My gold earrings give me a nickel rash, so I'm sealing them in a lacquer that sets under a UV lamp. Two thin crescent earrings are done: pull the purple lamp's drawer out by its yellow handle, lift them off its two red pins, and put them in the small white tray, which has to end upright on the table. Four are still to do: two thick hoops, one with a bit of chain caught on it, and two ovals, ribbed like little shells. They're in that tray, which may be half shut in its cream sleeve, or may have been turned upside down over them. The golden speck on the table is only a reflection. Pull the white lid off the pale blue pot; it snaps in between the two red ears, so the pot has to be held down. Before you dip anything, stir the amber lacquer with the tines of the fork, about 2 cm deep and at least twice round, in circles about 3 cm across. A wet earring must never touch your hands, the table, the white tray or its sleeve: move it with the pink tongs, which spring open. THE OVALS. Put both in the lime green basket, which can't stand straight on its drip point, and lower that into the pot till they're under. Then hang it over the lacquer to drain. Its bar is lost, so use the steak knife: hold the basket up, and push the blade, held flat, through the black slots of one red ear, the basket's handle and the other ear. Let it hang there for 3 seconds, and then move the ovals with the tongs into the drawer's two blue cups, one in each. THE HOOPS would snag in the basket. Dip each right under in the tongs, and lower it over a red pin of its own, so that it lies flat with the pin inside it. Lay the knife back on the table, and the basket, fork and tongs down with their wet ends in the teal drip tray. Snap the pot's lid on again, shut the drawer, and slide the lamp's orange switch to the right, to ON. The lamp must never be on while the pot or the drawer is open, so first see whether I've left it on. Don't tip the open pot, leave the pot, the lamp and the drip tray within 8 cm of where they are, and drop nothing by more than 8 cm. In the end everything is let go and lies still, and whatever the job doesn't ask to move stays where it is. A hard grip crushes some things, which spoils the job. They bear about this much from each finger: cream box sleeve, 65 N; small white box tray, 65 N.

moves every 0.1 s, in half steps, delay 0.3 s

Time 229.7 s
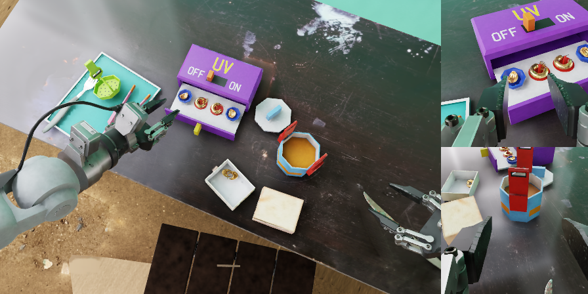C573 R570679282435546560568500573060e620626148 L477697332556551566576500435032e371613234

L552496505499504502500
L562504504495506506500
L584500500493510504500
L554494505497506503500
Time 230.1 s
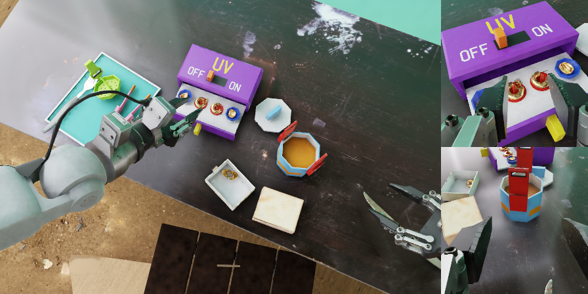C573 R570679282435546560568500573060e620626148 L489697333556556562574501433032e378616240

L550496506499504504500
L564500504495504506500e546516526
L584496502495508506500e557518531
L556494504496506501500
